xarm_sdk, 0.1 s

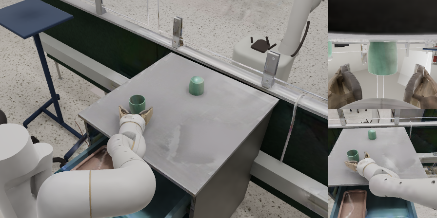R 544 141 50, 77 61 -21, -62 78 -1, 115. Camera -105 -574 914, 56 49 -67, 66 -75 0
arm.set_servo_cartesian([544.5, 141.2, 50.4, -176.7, 78.1, -138.4])
arm.set_gripper_position(539)

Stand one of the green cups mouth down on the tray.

arm.set_servo_cartesian([563.6, 156.8, 32.9, -179.3, 77.9, -140.8])
arm.set_gripper_position(541)
